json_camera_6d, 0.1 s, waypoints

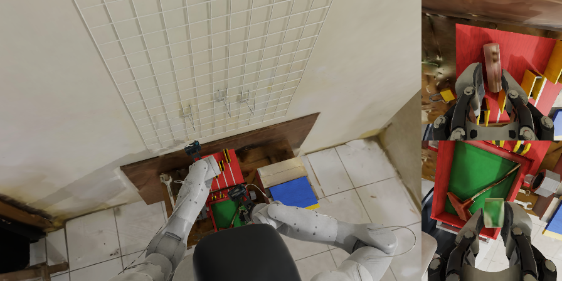R 135 283 1260, -26 12 96, 82 -50 29, 24. L -17 117 1395, 2 3 100, 89 -46 0, 24. Camera 1481, -1 -41 -91
{"right": {"position": [0.135, 0.283, 1.260], "rotation": [-0.511, -0.859, -0.033, 0.818, -0.498, 0.289], "gripper": 0.024}, "left": {"position": [-0.017, 0.117, 1.395], "rotation": [-0.457, -0.889, 0.038, 0.889, -0.457, -0.003], "gripper": 0.024}}

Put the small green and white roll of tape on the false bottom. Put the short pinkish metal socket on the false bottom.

{"right": {"position": [0.127, 0.331, 1.281], "rotation": [-0.508, -0.861, -0.015, 0.825, -0.492, 0.280], "gripper": 0.001}, "left": {"position": [-0.017, 0.118, 1.395], "rotation": [-0.456, -0.889, 0.041, 0.890, -0.457, -0.005], "gripper": 0.000}}
